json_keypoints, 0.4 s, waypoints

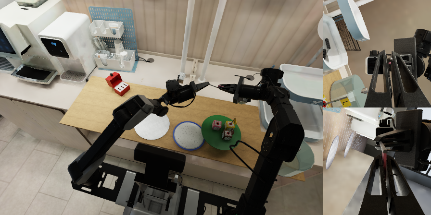R 471 -166 338, 26 92 -30, -93 15 -34, 2. L 482 -103 330, 58 -80 16, -36 -7 93, 3. Camera -95 -41 904, 56 15 -82, 26 -97 0
{"right": {"points": [440.7, -276.1, 373.8, 481.5, -167.4, 341.8, 461.3, -164.1, 334.4]}, "left": {"points": [413.3, -6.8, 310.3, 478.1, -103.8, 340.5, 486.6, -102.1, 318.9]}}

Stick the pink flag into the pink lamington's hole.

{"right": {"points": [440.6, -276.1, 373.7, 480.6, -167.2, 341.4, 462.0, -164.2, 334.6]}, "left": {"points": [413.3, -6.8, 310.3, 473.2, -104.8, 352.9, 491.4, -101.1, 306.5]}}
